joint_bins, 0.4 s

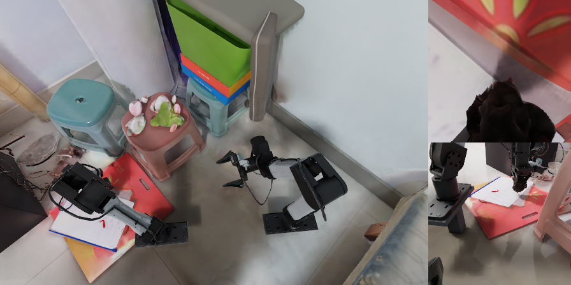R joints 22 92 26 26 -74 -40, 195 -6 222, -16 97 -18, 99 17 2, 97. L joints 53 117 64 -37 0 30, 203 526 68, 1 0 -100, 39 -92 0, 27. Camera -105 41 1089, 45 -3 -89, -9 -100 -2

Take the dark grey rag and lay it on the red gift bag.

128 128 128 128 128 128 253 128 128 127 128 128 128 228
